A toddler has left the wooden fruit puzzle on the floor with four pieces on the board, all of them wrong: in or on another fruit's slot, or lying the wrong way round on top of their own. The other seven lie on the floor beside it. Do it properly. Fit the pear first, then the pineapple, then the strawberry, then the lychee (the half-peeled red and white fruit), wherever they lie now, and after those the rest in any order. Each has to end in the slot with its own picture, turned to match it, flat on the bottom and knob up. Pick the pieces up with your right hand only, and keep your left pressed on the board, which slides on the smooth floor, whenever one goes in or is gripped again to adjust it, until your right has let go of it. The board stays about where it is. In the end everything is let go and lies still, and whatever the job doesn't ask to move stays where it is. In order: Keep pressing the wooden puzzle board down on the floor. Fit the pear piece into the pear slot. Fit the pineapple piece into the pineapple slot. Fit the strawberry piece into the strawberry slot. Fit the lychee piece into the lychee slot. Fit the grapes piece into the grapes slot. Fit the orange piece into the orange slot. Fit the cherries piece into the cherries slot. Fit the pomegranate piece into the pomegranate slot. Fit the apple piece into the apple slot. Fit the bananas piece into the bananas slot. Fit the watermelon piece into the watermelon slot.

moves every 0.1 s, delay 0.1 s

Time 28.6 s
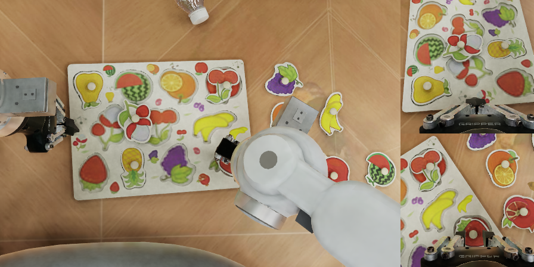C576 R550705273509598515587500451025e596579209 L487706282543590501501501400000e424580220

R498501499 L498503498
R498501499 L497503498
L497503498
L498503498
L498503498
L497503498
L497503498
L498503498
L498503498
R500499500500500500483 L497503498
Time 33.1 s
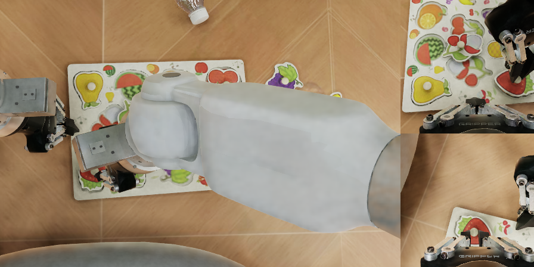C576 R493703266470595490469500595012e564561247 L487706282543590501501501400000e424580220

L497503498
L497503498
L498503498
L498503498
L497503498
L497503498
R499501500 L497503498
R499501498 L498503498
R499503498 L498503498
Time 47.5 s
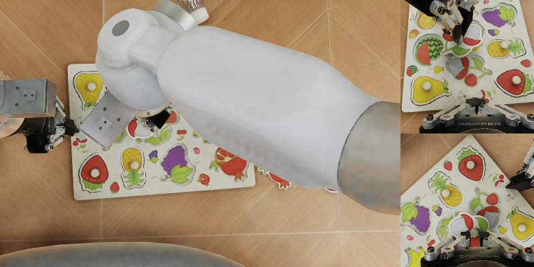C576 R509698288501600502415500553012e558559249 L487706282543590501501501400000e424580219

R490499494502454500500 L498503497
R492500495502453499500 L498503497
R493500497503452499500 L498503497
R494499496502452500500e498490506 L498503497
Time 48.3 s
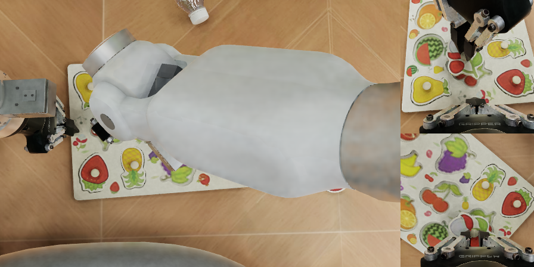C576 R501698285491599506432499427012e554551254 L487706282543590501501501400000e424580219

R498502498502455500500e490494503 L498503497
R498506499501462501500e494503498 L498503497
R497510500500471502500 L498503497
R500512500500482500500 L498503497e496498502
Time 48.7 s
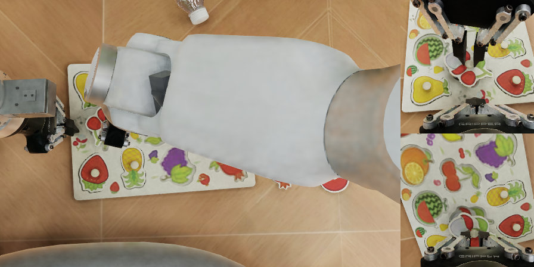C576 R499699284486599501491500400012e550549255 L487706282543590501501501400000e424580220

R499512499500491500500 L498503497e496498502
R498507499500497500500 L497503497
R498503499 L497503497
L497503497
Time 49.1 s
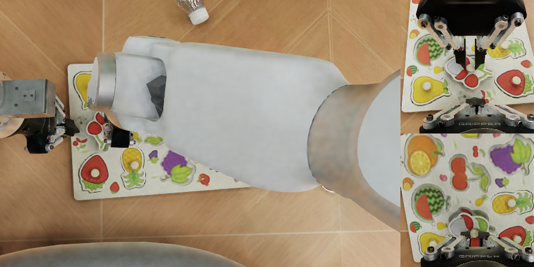C576 R499702284487599500499500400012e549553253 L487706282543590501502501400000e424579220

L497503497
L497503497
L497503497
L497503497
L497503497
L497503497
L497503497
L497503497
L497503497
L497503497
R502500500 L497503497
R505501500 L497503497
R504502500 L497503497
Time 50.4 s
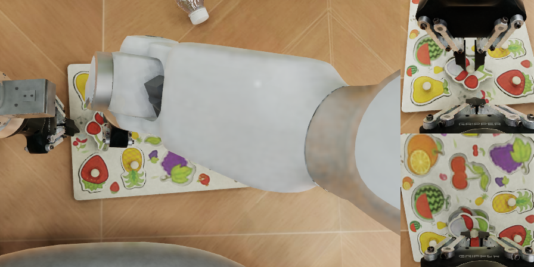C576 R499702284487599500499500400012e549553252 L487706282543590501502501400000e424579220

R503502500e511508496 L497503497
R502503500e511510494 L497503497
R499504499 L497503497
R502504500 L497503497
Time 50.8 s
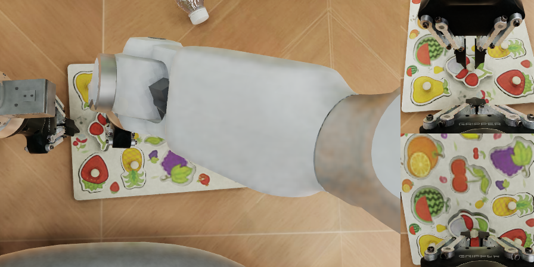C576 R499703284487599500499500400012e551555251 L487706282543590501502501400000e424579220

R504502500 L497503497
R503501501 L497503497
R503502501e509507495 L497503497
R502502501e509507495 L497503497
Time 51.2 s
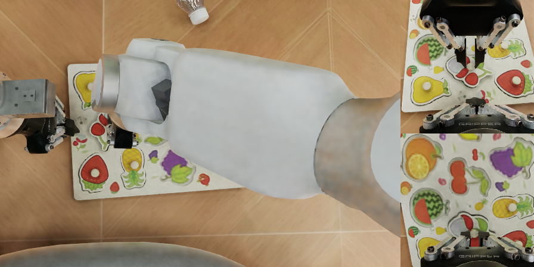C576 R500704284487599500499500400012e552556251 L487706282543590501502501400000e424579220

L497503497
L497503497
L497503497
L497503497
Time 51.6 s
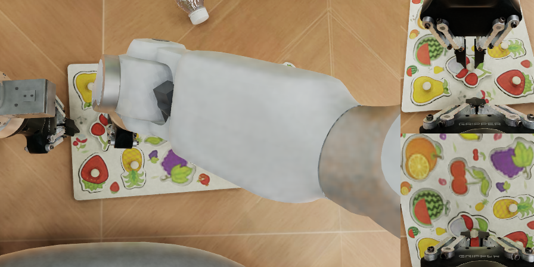C576 R500705284487599500499500400012e553558249 L487706282543590501502501400000e424579220

L497503497
L497503497
L497503497
L497503497
L497503497
L497503497
L497503497
L497503497
R500500500500500501514 L497503497
R500500500500500501514 L497503497
R500500499500500500511 L497503497
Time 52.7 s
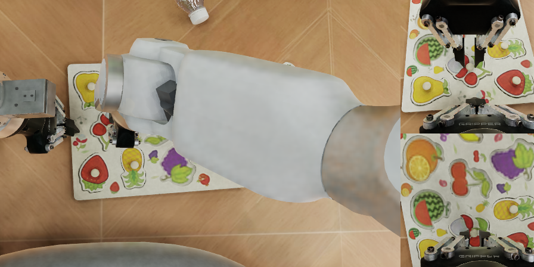C576 R501705284487599500499500400018e554558249 L487706282543590501502501400000e424579220

R498499499 L497503497
R498499499 L497503497
L497503497
L497503497
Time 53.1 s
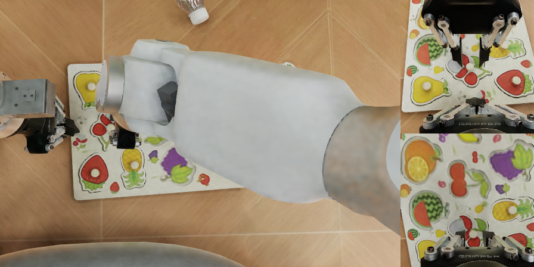C576 R501705284487599500499500400025e554558250 L487706282543590501502501400000e424579220

R499495501 L497503497
R499491501 L497503497
R510488504500504500500 L498502498
R520486507500509500500 L499501498
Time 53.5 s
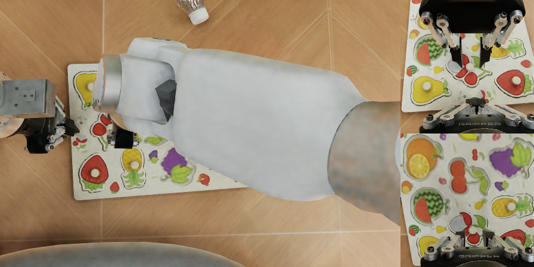C576 R500702284486599500498500400025e556557250 L487706282543590501502501400000e424579220

R539490512500517499500e540497497 L499501499
R550494515500523499500e545501492 L500500499
R560499517499527500500
R562500517499528499500
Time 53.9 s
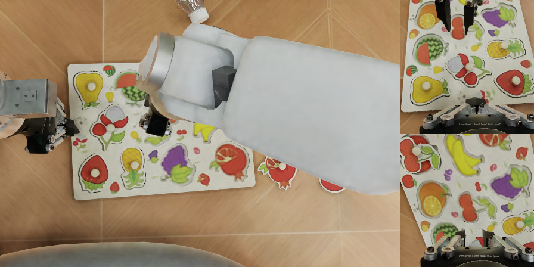C576 R516699290488599504473500404025e569555249 L487706282543590501502501400000e423579220

R564500518499528499500
R564501518499528499500
R566501519500529498500
R566501519500529499500
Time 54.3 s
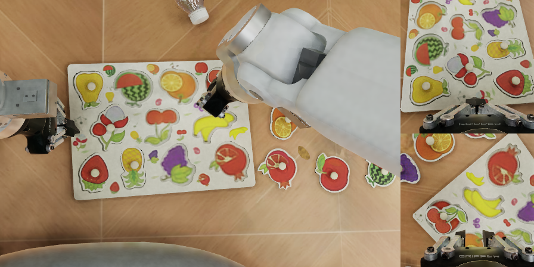C576 R543699298492599507434500425025e583556244 L487706282543590501502500400000e423579220

R563502518499528499500
R565502519499527498500e507501496
R553504516499523499500e500502499
R549506514500518498500
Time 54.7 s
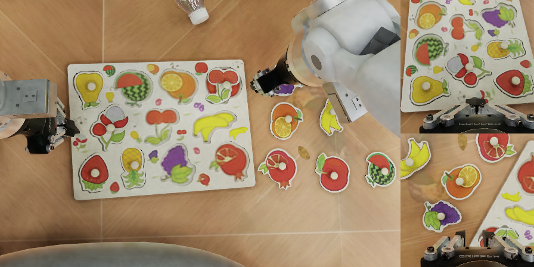C576 R563699304494600508413499451025e587557241 L487706282543590501502500400000e423579220

R530507508500511499500
R516507502500506499500
R505504500
R502502500
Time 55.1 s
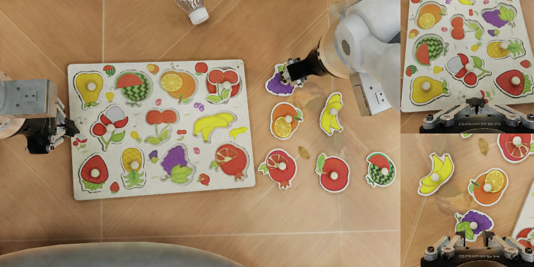C576 R574701307497600509407500464025e585559241 L487706282543590501502500400000e423579220

hold
hold
R501501498
R501501498
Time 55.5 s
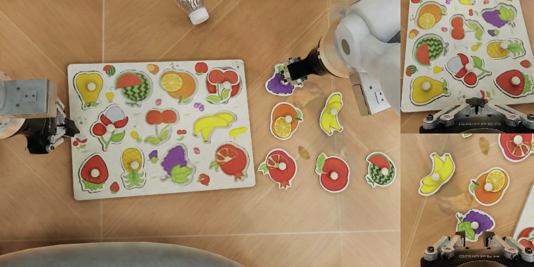C576 R574701308497600509407501464025e585560241 L487706282543590501502500400000e423579220

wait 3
R500504498
R499508497
R499511498
R499510499
R501507500
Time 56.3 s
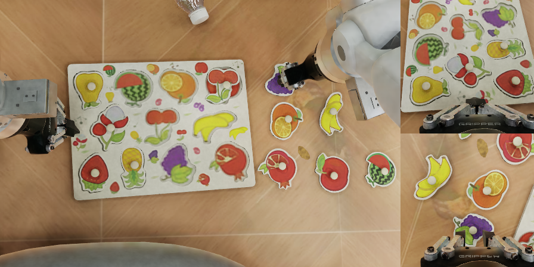C576 R573704306497600508407500465025e583562240 L487706282543590501502500400000e423579220

R501505500
R501502501
hold
hold
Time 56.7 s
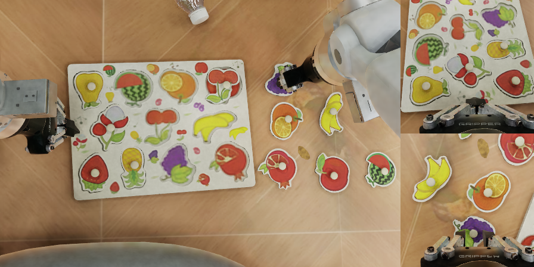C576 R574706306497600508406500465025e580563240 L487706282543590501502500400000e423579220

hold
R500500501500500500483
R499500501500500500483
R500500501500500500488
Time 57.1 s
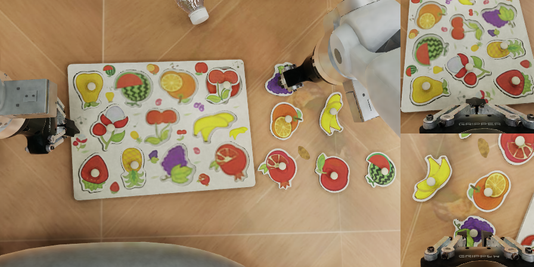C576 R574706306497600508406500465016e580563240 L487706282543590501502500400000e423579220

hold
hold
hold
R499494499 L499501499
R500487499 L498502499
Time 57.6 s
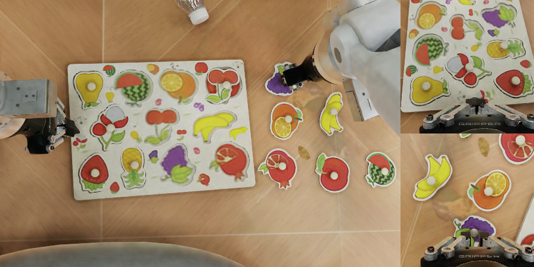C576 R574706306497600508407500464011e581563240 L487706282543590501502500400000e423579220

R494480497500507501500 L498503498
R489476495499514501500 L497503498
R474483486498525502500 L497503498
R466489482498534501500 L497503498
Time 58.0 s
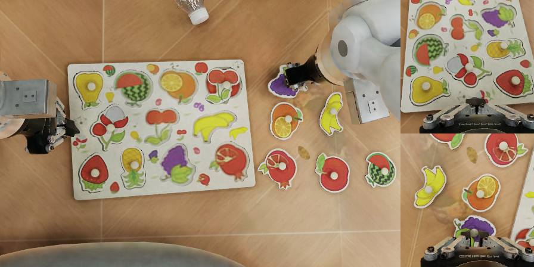C576 R572698304501600508401502485011e590560238 L487706282543590501502501400000e423579220

R459497473497539503500e505512487 L498503498
R458499474498542503500e500513488 L498503498
R464499474498542501500 L497503498
R460500473497542503500 L497503498
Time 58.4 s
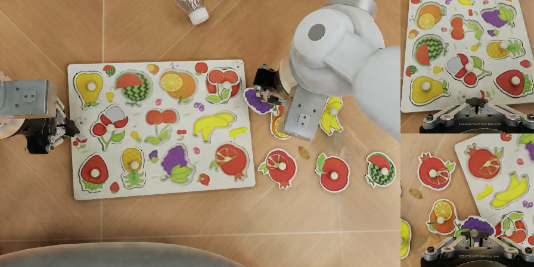C576 R560698295503600504407501537011e592564233 L487706282543590501502501400000e423579220

R458500473498542504500 L497503498
R460499474498542504500 L498503498
R460500472498542504500 L498503498
R461500474499542504500 L497503498
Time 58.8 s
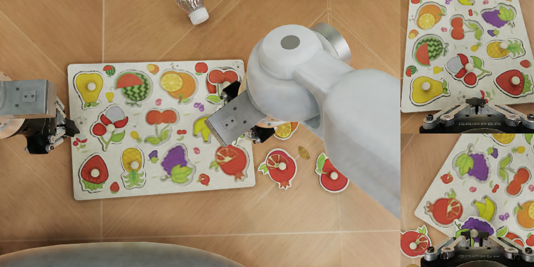C576 R546698284501600501447500585011e590571226 L487706282543590501502501400000e423579220

R461500473499541504500 L497503498
R462501474499540504500 L498503498
R467505479500533504500e484527466 L497503498
R472509482500527504500e468538448 L497503498
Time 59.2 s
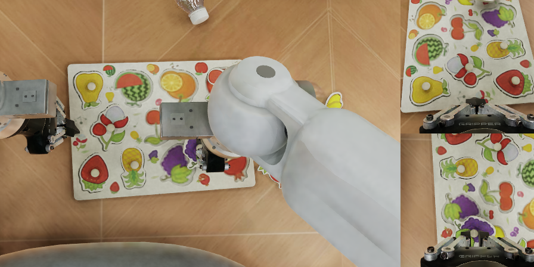C576 R532698275498600500502500600011e586580216 L487706282543590501502501400000e423579220

R482511487500518503500 L498503498
R485512487498513504500 L498503498
R497507497500506501500 L497503498
R499502499 L497503498
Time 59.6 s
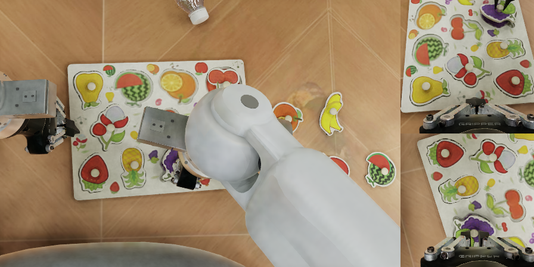C576 R526702270495600501523500597011e577590203 L487706282543590501502501400000e423579220

L497503498
L498503498
L498503498
L497503498
L497503498
L498503498
L498503498
L497503498e497498502
L497503498e497498502
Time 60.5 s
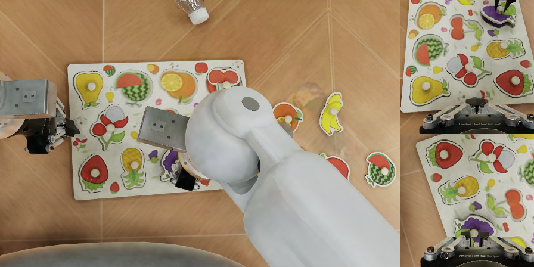C576 R526702270495600502525500597011e576590202 L487706282543590501502501400000e423579220

L497503498
L497503498
L497503498
R498500500500499500500 L497503498
R497501501500498500500 L497503497
R497502500 L497503497
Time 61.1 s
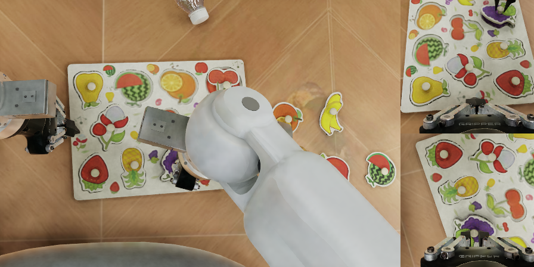C576 R526702270495600502524500597011e576590202 L487706282543590501502501400000e423579221

R498502500 L498503497
R499503500e491504496 L498503497
R498504500e489505495 L497503497
R498504497 L497503497
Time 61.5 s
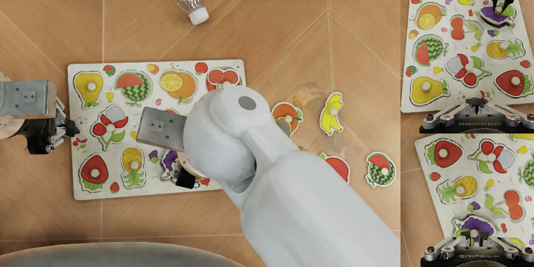C576 R526703271495600502523499597011e575591202 L487706282543590501502501400000e423579221

R502503497 L498503497
R503503498 L498503497
R502503499 L497503497
R501502499e494502497 L497503497
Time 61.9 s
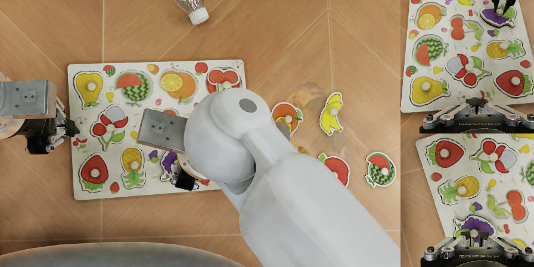C576 R526704270495600502523499597011e573592200 L487706282543590501502501400000e423579221

Re494502496 L498503497
L497503497
L497503497
L497503497
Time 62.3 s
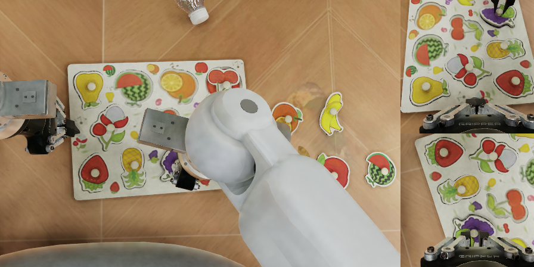C576 R526704270495600502524499597011e572592200 L487706282543590501502501400000e423579221

L497503497
L497503497
L497503497
L497503497
L497503497
L497503497
L498503497
L497503497
R500500500500500500514 L497503497
R500500500500500500514 L497503497
R500500501500500500511 L497503497
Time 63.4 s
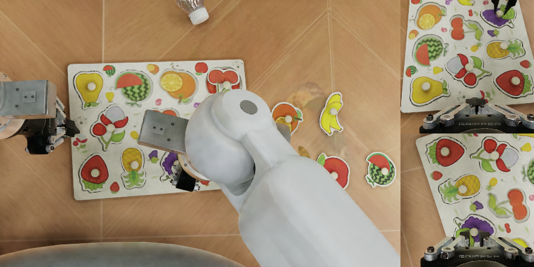C576 R526705270495600501523500597022e572592199 L487706282543590501502501400000e423579221

R499499502 L497503497
R499499502 L497503497
R499498502 L497503497
L497503497
R500495501 L497503497
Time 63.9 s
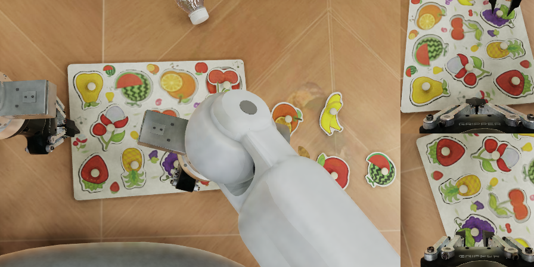C576 R526705270495600501523500597024e572592199 L487706282543590501502501400000e423579221

R501491501 L497503497
R510488504500501502500 L498502497
R519487507501503504500 L499501498
R540491516503506507500e519498485 L499501499
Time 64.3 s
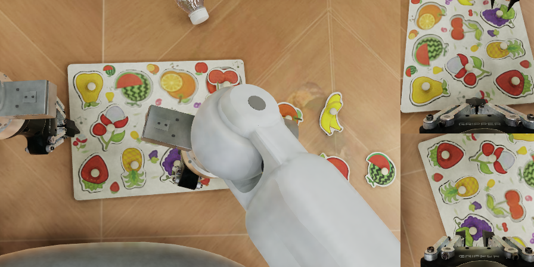C576 R527701271493600501524500597024e575592199 L487706282543590501502501400000e423579221

R552495520503508510500e520497484 L500500499
R564499522503511511500
R568501524504512511500
R568502523505512511500
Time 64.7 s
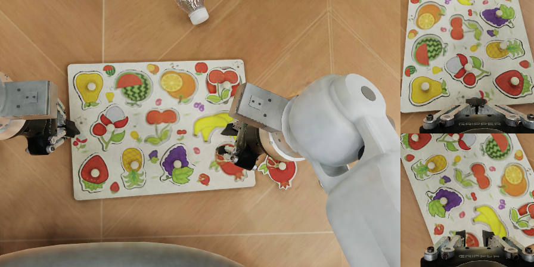C576 R548698281476597509536500593024e584590195 L487706281543590501502500400000e423579221

R566503522505511510500
R557505518504509508500
R548506517503508507500
R530507510501505505500
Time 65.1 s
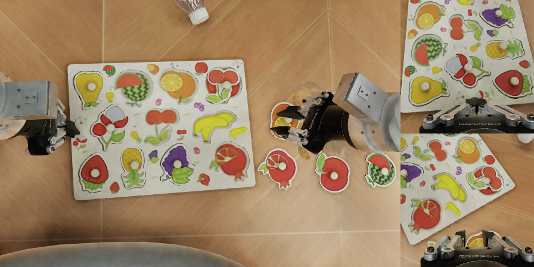C576 R569700289464591519546500589024e589587197 L487706281543590501502500400000e423579221

R520507506501504502500
R508504503
R503502500
hold
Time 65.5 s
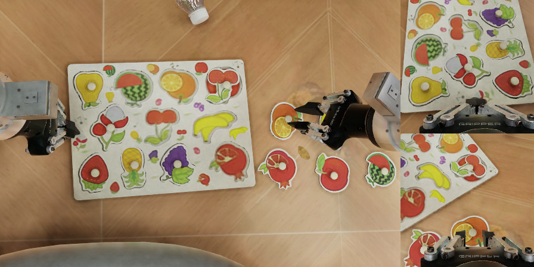C576 R574701290463591521549500587024e590586200 L487706281543590501502500400000e423579221

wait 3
R498504500
R497508500
R498510499
R499509499
